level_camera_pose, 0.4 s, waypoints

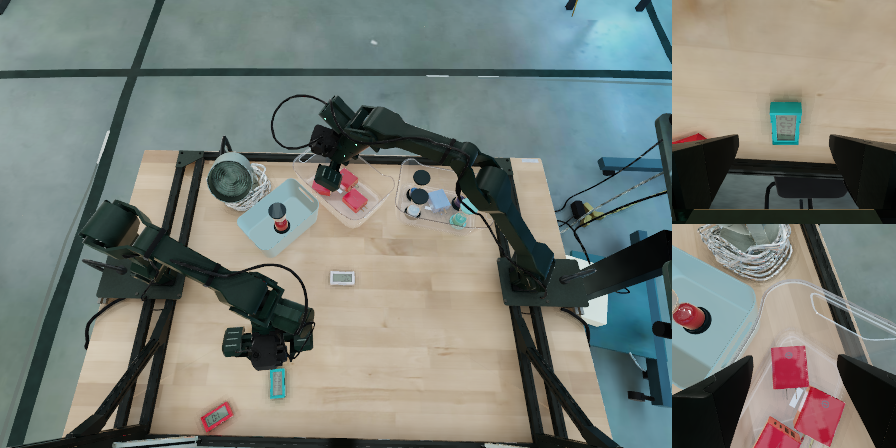R -28 806 536, -52 85 14, 26 0 96, 63. L -134 868 64, 3 86 -50, 100 1 8, 73. Camera 935, 1 91 41, 100 -1 0
R493701384448585514526500596063 L467717266503586450600501508073

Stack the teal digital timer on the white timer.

R493701384448585514526500596064 L468729252503586449600502508074
